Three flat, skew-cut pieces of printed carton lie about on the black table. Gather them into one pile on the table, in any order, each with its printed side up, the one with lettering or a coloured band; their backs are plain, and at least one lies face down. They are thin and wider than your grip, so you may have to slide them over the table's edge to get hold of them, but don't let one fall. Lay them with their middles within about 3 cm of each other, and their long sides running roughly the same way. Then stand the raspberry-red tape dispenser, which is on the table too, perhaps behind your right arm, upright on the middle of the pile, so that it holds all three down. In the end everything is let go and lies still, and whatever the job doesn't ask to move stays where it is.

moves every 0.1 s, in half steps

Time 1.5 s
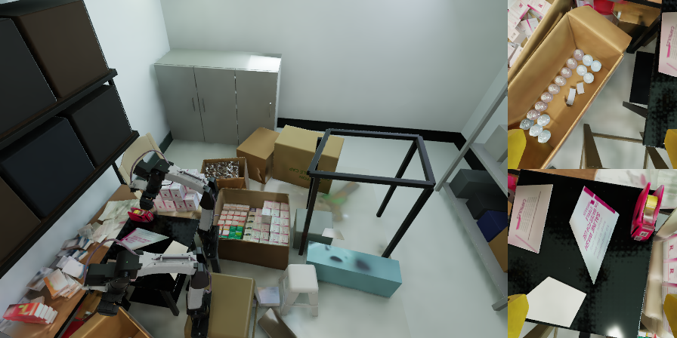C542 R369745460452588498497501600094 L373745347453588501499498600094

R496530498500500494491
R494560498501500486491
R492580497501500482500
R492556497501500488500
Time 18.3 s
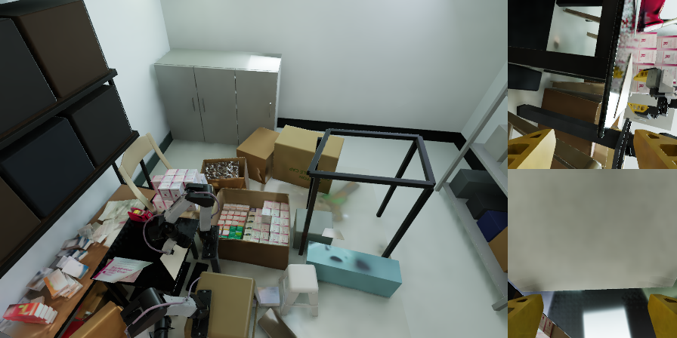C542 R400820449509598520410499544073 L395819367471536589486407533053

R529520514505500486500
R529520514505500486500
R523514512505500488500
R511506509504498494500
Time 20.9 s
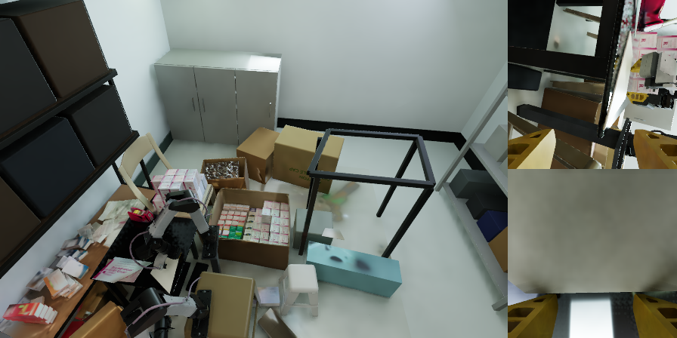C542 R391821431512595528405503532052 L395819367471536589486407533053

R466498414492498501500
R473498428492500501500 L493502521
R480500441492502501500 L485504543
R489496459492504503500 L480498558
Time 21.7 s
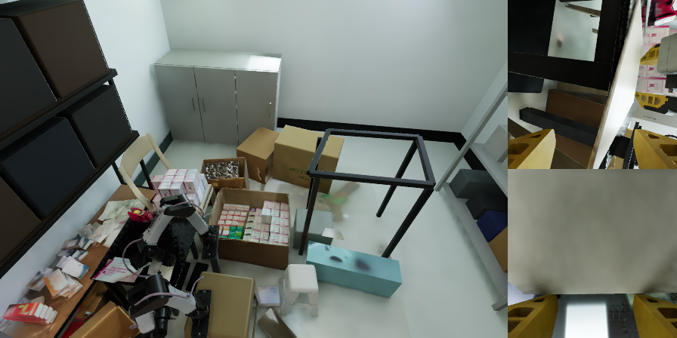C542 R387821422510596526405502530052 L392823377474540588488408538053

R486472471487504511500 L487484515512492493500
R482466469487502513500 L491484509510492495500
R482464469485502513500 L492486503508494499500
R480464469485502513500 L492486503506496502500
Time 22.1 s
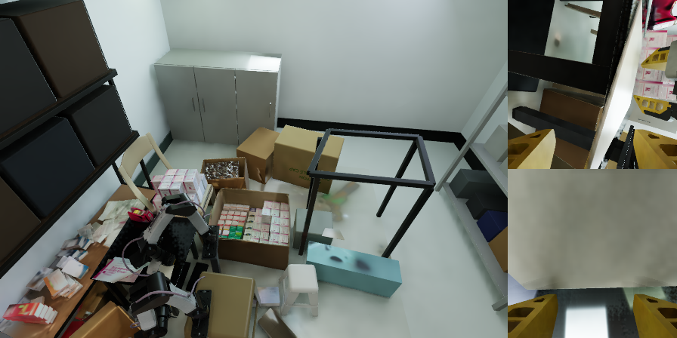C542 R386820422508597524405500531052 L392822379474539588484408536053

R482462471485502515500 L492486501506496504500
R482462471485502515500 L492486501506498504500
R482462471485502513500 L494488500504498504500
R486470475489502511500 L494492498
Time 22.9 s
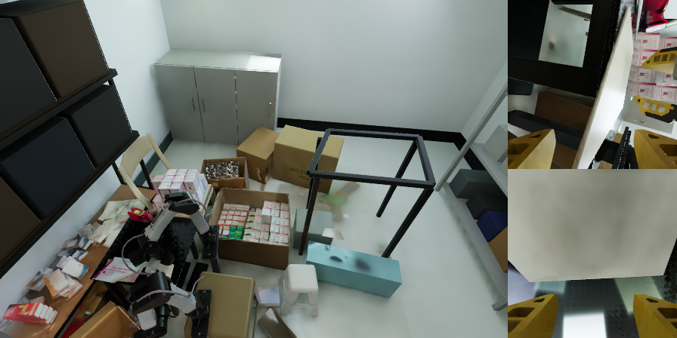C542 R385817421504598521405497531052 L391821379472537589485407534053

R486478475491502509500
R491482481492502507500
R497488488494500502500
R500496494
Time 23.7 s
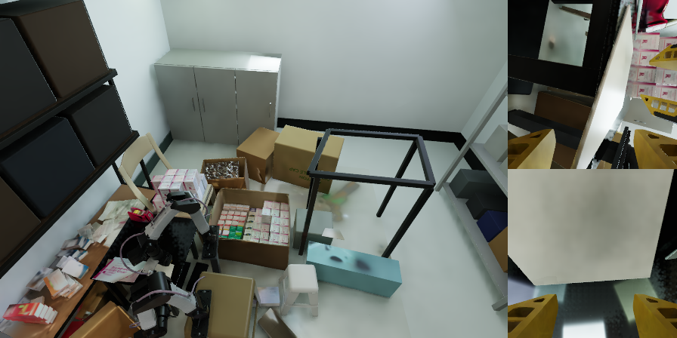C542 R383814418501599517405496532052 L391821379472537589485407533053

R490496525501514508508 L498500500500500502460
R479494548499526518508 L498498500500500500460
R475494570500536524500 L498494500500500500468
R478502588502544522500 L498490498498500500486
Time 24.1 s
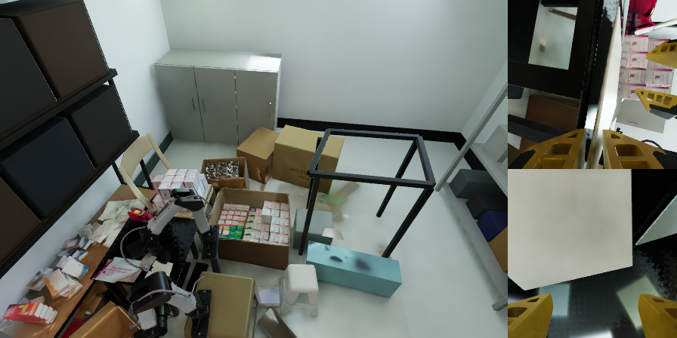C542 R379811422492599512410488543059 L390817380469530590487405527008

R483508595505544520500 L502492496490502497490
R483510595505544520500 L508500493481506491494
R483508595504544522500 L510486493479506489500
R485508595502544522500 L510474493481506489500
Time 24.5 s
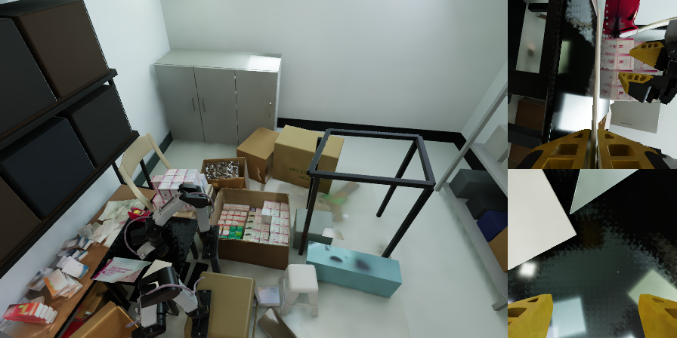C542 R373810433480597511425478563059 L389809380468529590488404526003

R490510589501542518500 L506460496481506489500
R494512581501538514500 L498448498485506491498
R499516568501532510500 L492446501490504495498
R497516572499534512500 L478450508494494496498
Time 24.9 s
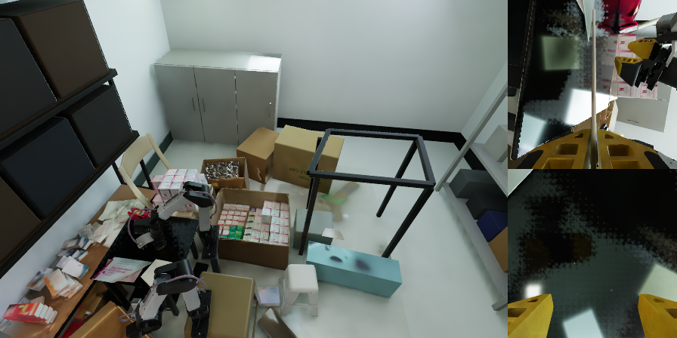C542 R369808444471595512441472576059 L389800379470535589488406533003

R494514579495538514500 L469456514498484494498
R492512585491540517500 L459462521503476488498
R492514583487540517500 L466476528512470473498
R493516577483538517500 L466490534517466459498
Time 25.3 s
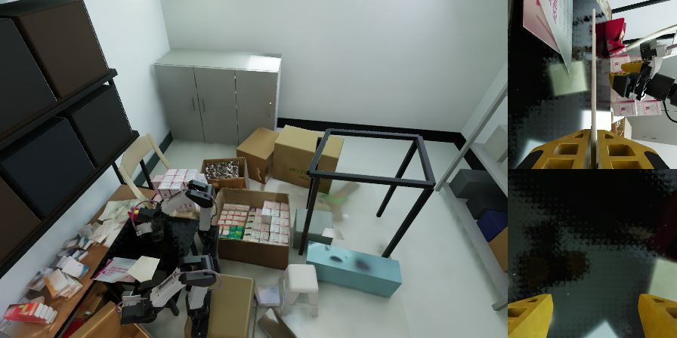C542 R363807457460590515463469588059 L379790382457535584501408539003

R495518573481538515500 L460496535519462455498
R499518564479534514500 L450496532519456457498
R498518558479532514500 L444500528519450457498
R503522544481526509500 L449508520517452461498
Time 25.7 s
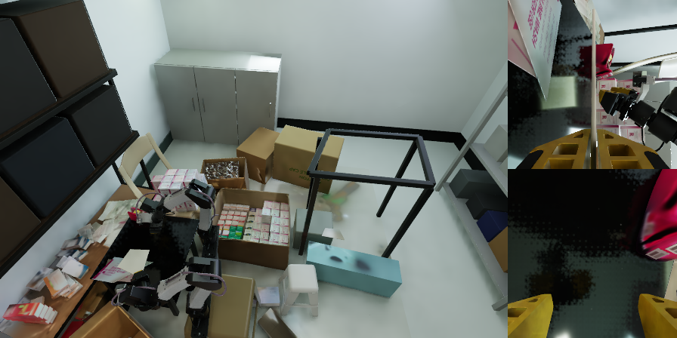C542 R358804468451586516484473595059 L370784388447532579492406533003

R501526548479526510500 L468520504488476499498
R498528556475530512500 L485530493457502539498
R495530565471534512500 L493528492431524573498
R494536563467534512500 L498524496416538594498
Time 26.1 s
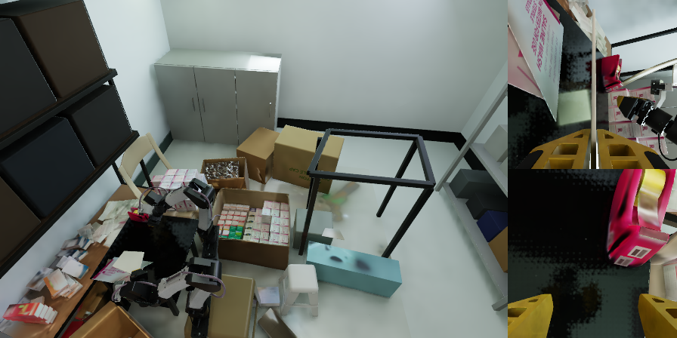C542 R355803478442580516502482598059 L367784388442534574510413548003

R490532563465532515500 L500522498409544605498
R484524563463532517500 L502522498405548609498
R491524541473522510500 L502520500402550611498
R493516519482512505500 L504520500402552613498
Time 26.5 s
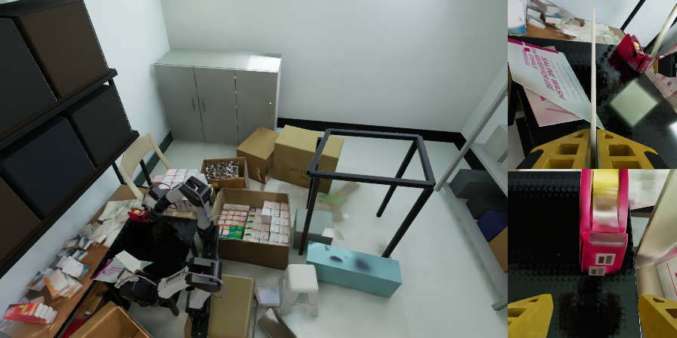C542 R353805487438577514517497598059 L366784388441535573561460568003

R496514506490506501500 L504520500402552613498
R499514508494504500500 L504520500402552613498
R499514510496504498500 L504520500402552613498
R501514510496504498500 L504520500402552613498
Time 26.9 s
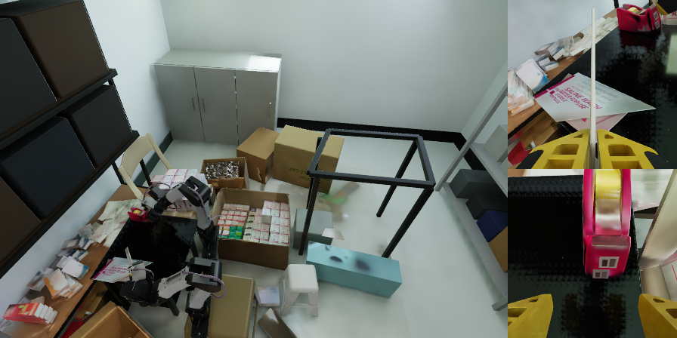C542 R352805486437577512518500598059 L366784388441535573580533550003

R503514510 L504522502402552613498
R502508506 L506522502402554613498
R500504504 L504520502402554613498
L504520502402554613498
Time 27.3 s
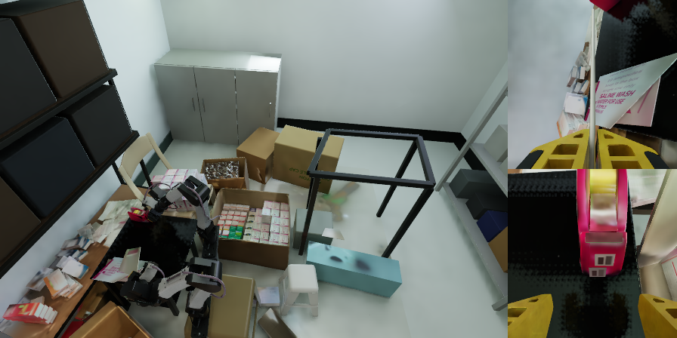C542 R352806487438578512520501598059 L366785388441535573552586501003

L479532512427526577498
L453546521453498543498
L457558517477482510498
L451576510489466489498
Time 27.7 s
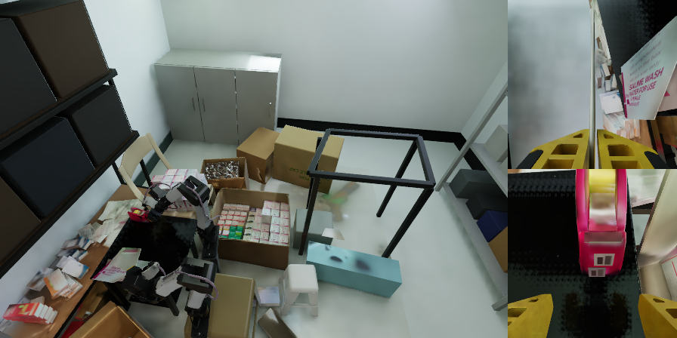C542 R352806487438578512520501598059 L360786393435532569521595476003

L439572510493458488498
L446568508499460484498
L446566502501456482498
L444550500501458490498
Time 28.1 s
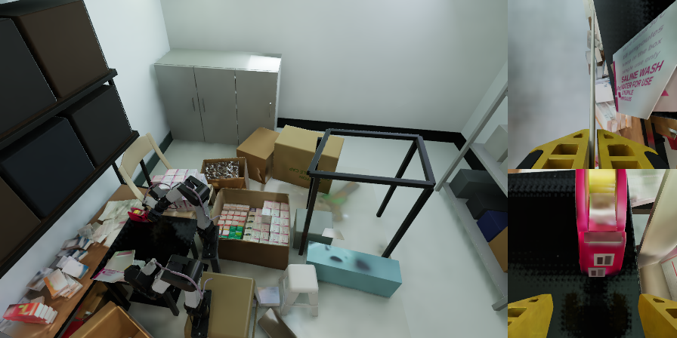C542 R352806487438578512520501598059 L353794397427536558526593476003

L444544502501460492498
L446530500502464494498
L458516495504472496498
L471518492504480498498
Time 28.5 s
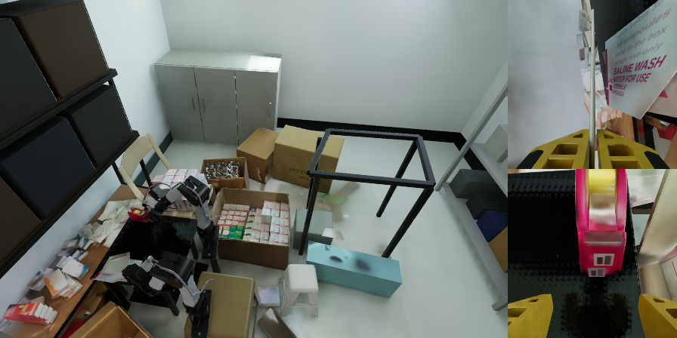C542 R352806487438578512520501598059 L347798398421537549531593479003

L483522493504486498498
L490528495504488496498
L494530496504490494498
L496534498504492494498
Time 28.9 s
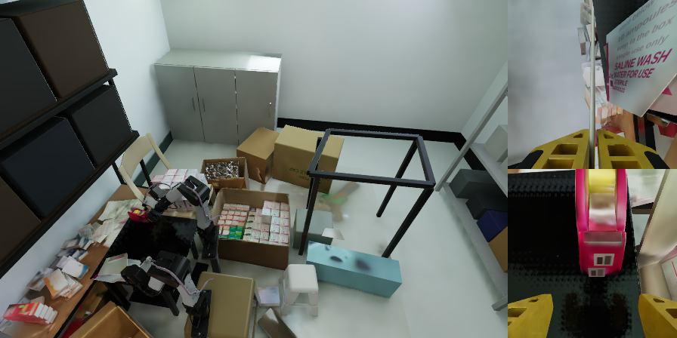C542 R352806487438578512520501598059 L345800397419536547530593480003

L500536498504492494498
L502540498502492494498
L504536496501494492498
L508536495501494490498
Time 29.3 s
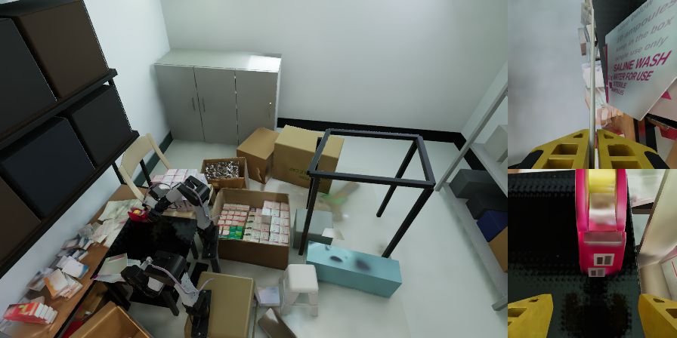C542 R352806487438578512520501598059 L345801398419535547529594480003

L508530493501494492498
L506528494501492492498
L508530493501492490498
L508530493501492490498
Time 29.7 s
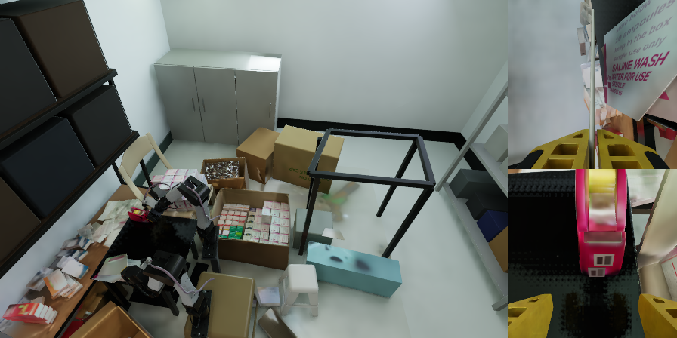C542 R352806487438578512520501598059 L345802398419536547530593481003

L508524493501494492498
L506514496502496496498
L502506498
L502506500
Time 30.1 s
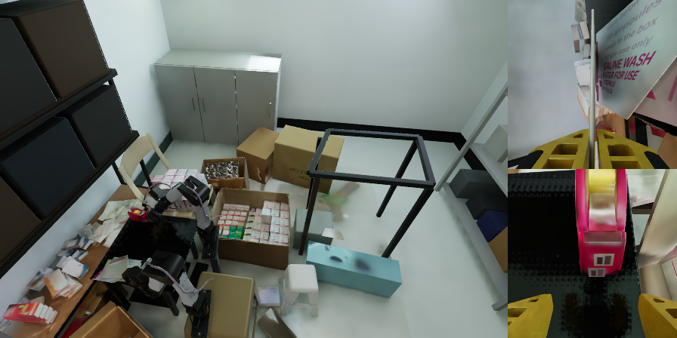C542 R352806487438578512520501598059 L345804397419537545532593482003

L502504500
hold
hold
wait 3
R488514505 L502506500498500498540
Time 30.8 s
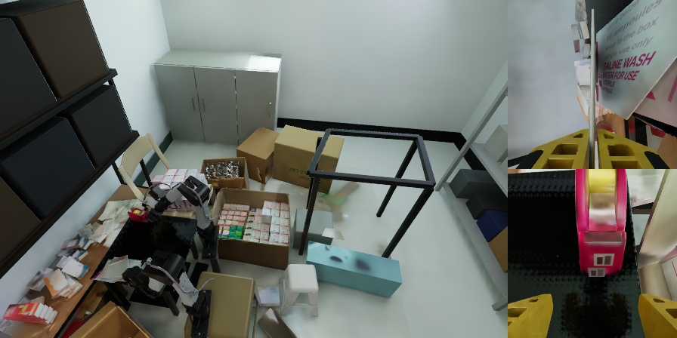C542 R352807488438577512520501598059 L345805397419537545533593482010

R475526510 L502510500498500498540
R471538510 L500510500500500500540
R469536508 L500510500500500500540
R468530504 L500506500500502502536
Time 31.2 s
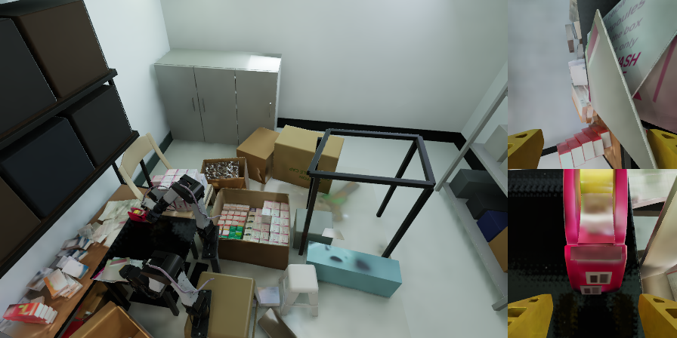C542 R348813490438578512520501598059 L346807397419539545534592482076

R470528502 L498504500500502502516
R474522502 L508500495
R478520500 L517496489
R484510497 L535488478
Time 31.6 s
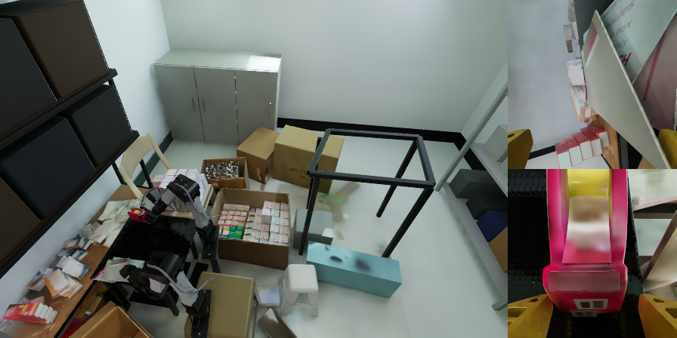C542 R345817491438578512521501598059 L348809396419539545534592482085

R488504495 L550484468
R491498493 L558466464
R491496493 L556446464
R493498492 L533444478501502510500
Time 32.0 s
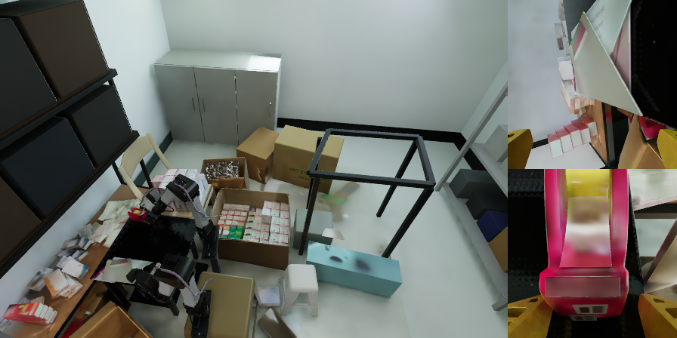C542 R344818491438578512521502598059 L359806390420542544538591482085

R493498492 L517426487503504516500
R494498496 L519428485501504508500
L531418478501504510500
L533406478503504516500
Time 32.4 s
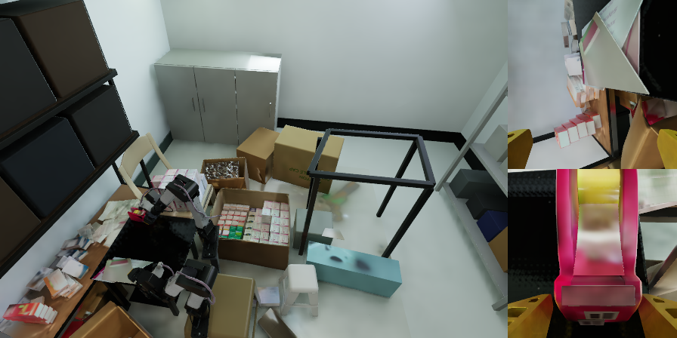C542 R343817490438577512520501598059 L365799387421543543539590482085

L540416473503506516500
L548426471503506514500
L550432472501506514500
L545440479501508512500
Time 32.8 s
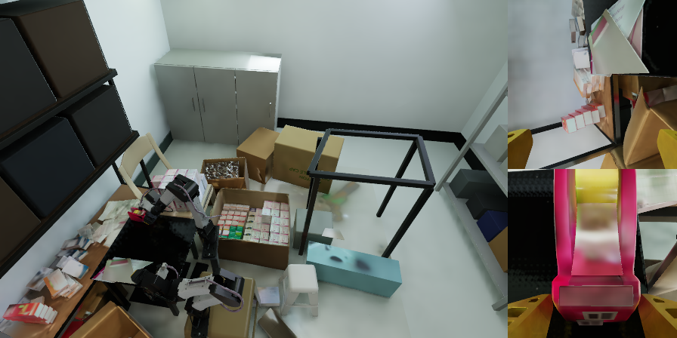C542 R343817491438577512520501598059 L373791381420542543539591483085

L535446485501508514500
L518452495501508514500
L516450497501508514500
L516454493501506512500
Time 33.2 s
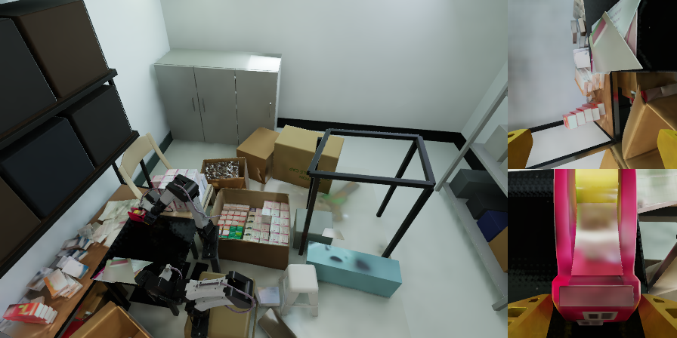C542 R343817491438578512520501598059 L378789379420542543539591483085

L514448493499506514500
L510442495499506516500
L510442497499508516500
L508440495499506516500
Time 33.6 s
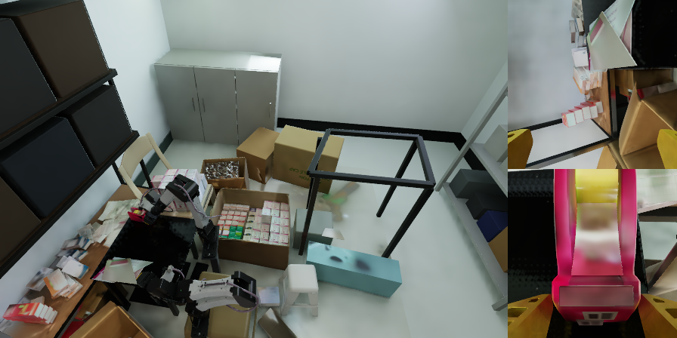C542 R343817491438578512520501598059 L381788377420542543539591483085

L508440497499506516500
L508440497499506516500
L504444500501506516500
L500446500499506516500
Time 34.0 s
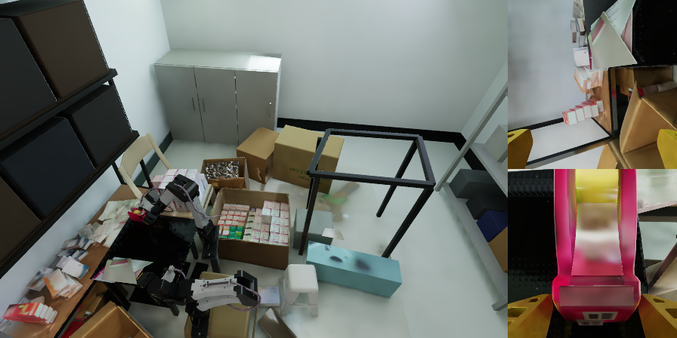C542 R343817491438578512520501598059 L382787376420542544539591483085

L500450502499506516500
L498450502499506516500
L498452502499504516500
L498454502499504514500
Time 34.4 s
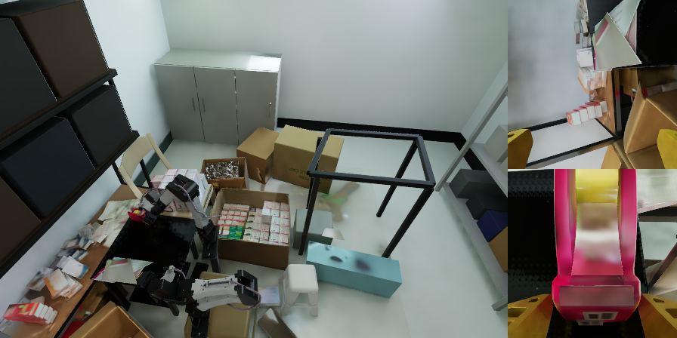C542 R343817491438578512520501598059 L382784376420539545536592483085

L498462502499504512500
L500478502500502506500
L500492502
hold
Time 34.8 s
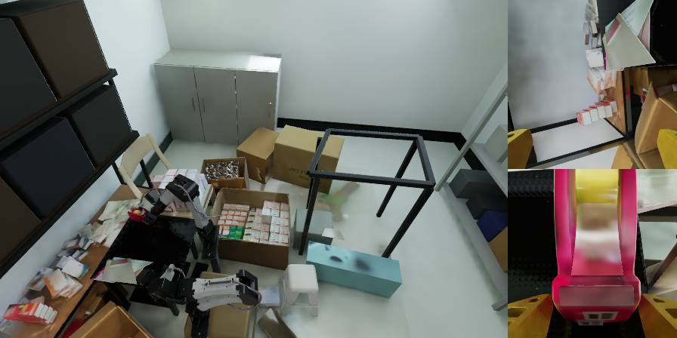C542 R343817491438578512520501598059 L382781377419536546532593482085

hold
hold
R500500500500500500467
R500500500500500500467
R502502500500500500482
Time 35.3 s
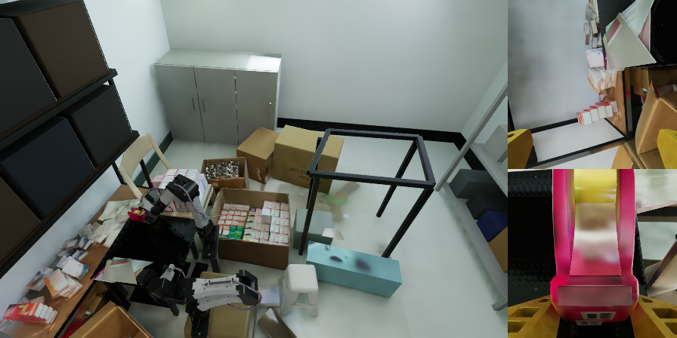C542 R343817491438578512520501598046 L382780377419536546532593482085

R502500500500500500481
R502502500500500500481
R508500497
R512498495
R529496486
R546494475
R558494464
R555494462
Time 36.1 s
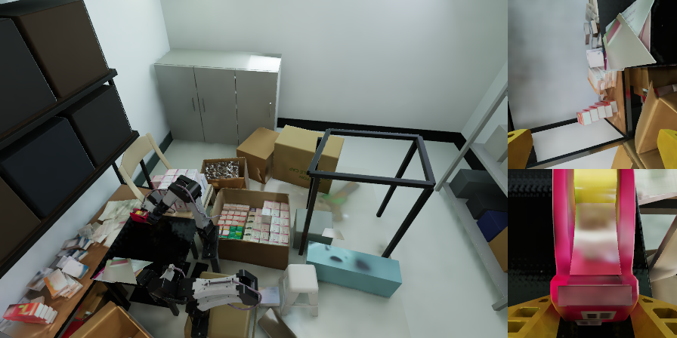C542 R348817488438577513521500598046 L382780377419536546532593483085

R545496463
R536496467
R532496468
R528496470
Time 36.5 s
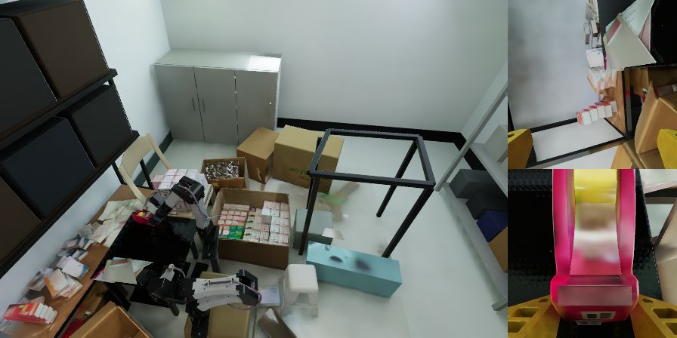C542 R352817486438577515522499597046 L382780377419536545532593483085

R528496468
R526498468
R526498468
R526498470
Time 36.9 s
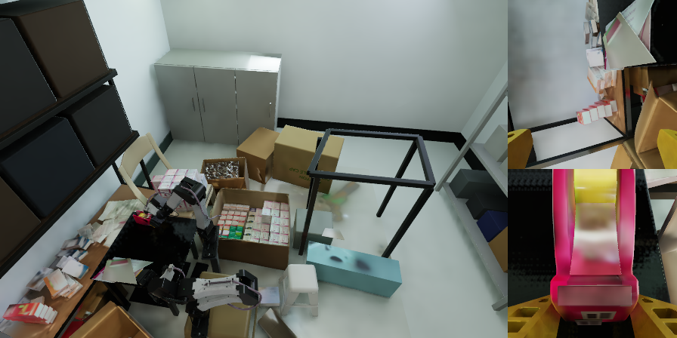C542 R354817484438577515523499597046 L382780377419536545532593483085

R522498472496494500490
R518498477496494500490
R515498479496496500490
R515498479496496500490
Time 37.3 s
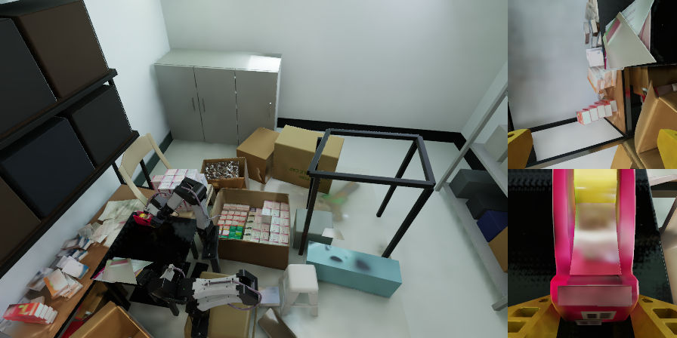C542 R354817483439577515523499597046 L382780377419536545532593483085

R515498479496494500490
R511498483
R505498488
R501498492
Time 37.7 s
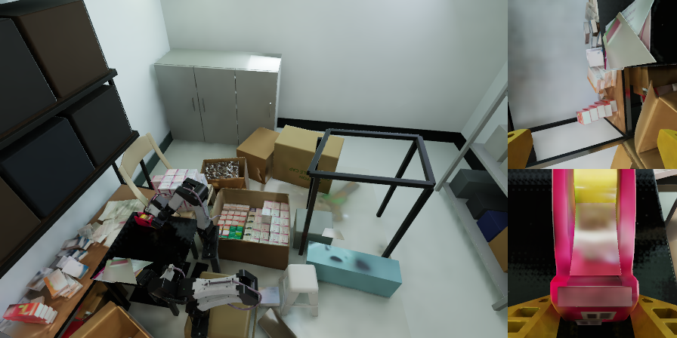C542 R356817481439578514522500597046 L382780377419536545532593483085

R500498494
R498498496
R498498496
R498498496
R498498496
R498498496
R498498498
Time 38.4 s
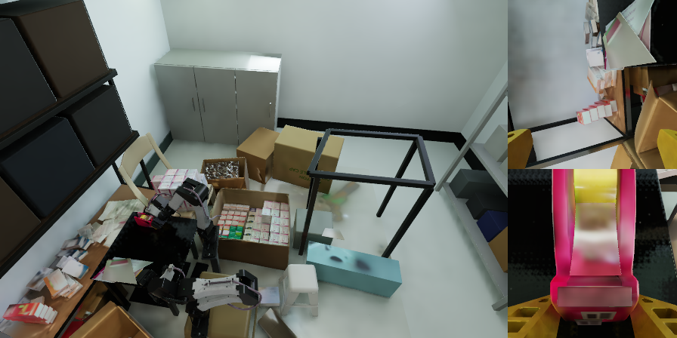C542 R357817481439578513521500598046 L382780377419536545532593483085

hold
hold
hold
hold
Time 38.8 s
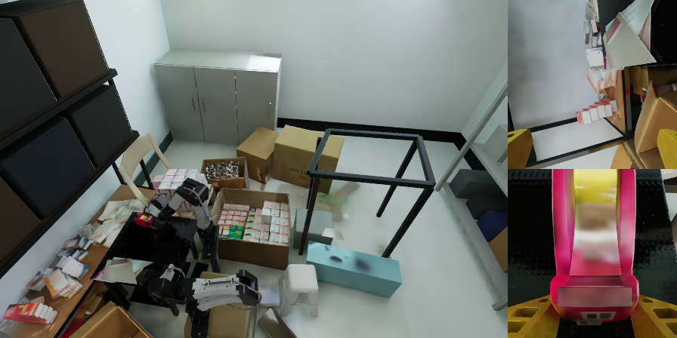C542 R357817480439578512519500598046 L382780377419536545532593483085

hold
R496500502500504500530
R494500502500504498530
R481500509497504482521
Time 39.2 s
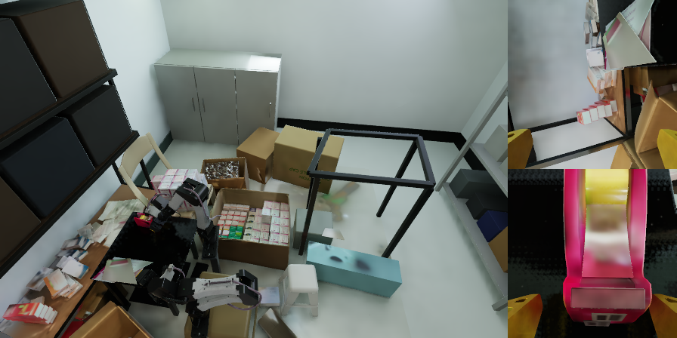C542 R356817478439579508517503598075 L382780377419536545532593483085

R467498520498506466500
R460494527502506474500
R458498531506508477500
R472508530506508472500
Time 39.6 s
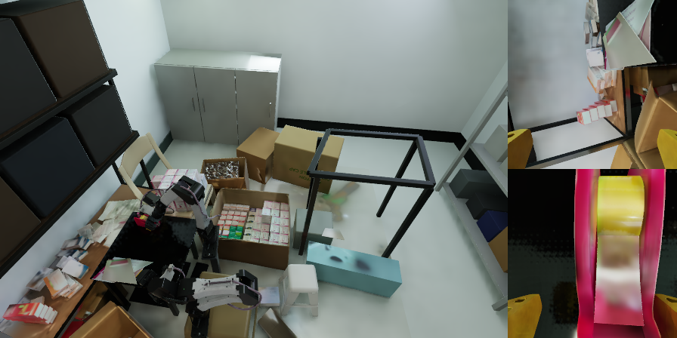C542 R351815478451587502516506599075 L382780377419536545532593483085

R470512532508510469500
R470508534510508475500
R480510531513508483500
R484510529511508483500
